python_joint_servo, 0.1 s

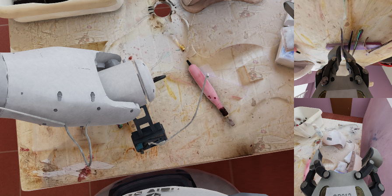R joints -107 -59 119 -127 -44 -15 49, 455 -344 194, 93 25 -29, 26 -97 -1, 126. L joints -14 -82 39 -105 68 -47 -22, 348 44 26, 18 4 -98, -24 97 -1, 4. Camera 143 -20 859, 23 2 -97, -15 -99 -6
right.servo_j([-1.860, -1.034, 2.074, -2.218, -0.760, -0.259, 0.858])
right.gripper.move(0.126)
left.servo_j([-0.244, -1.424, 0.676, -1.834, 1.185, -0.819, -0.387])
left.gripper.move(0.004)

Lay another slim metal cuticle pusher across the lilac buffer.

left.servo_j([-0.246, -1.425, 0.677, -1.833, 1.182, -0.819, -0.387])
left.gripper.move(0.000)
